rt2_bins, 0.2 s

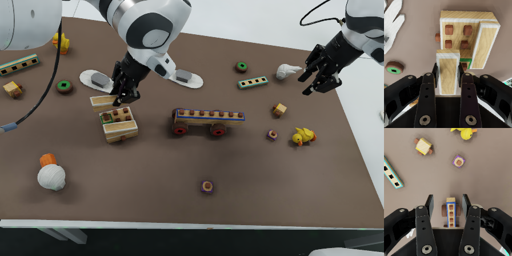R 481 -403 231, -1 18 -98, -100 0 1, 47. L 470 130 105, -21 45 -87, -91 -41 0, 31. Camera 8 11 714, 52 -15 -84, -2 -99 16

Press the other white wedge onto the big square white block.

0 128 128 128 128 128 128 117 128 128 128 127 127 128 255
